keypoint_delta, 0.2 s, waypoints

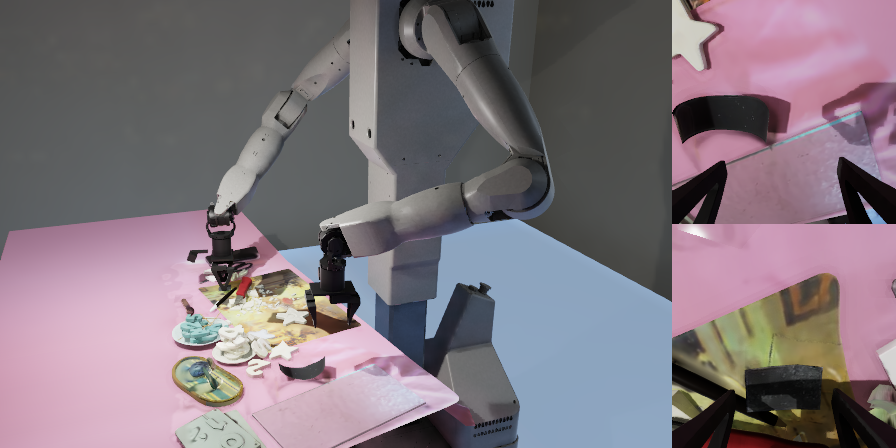R -344 849 1807, 0 99 -10, -14 10 99, 68. L -10 750 1378, -1 100 -1, 99 1 16, 79. Base. Head 0 66. Camera 878, 0 34 94, 100 0 0

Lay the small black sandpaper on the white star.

R500506499501498500502500490 L500500500504500501495500499 B500500500
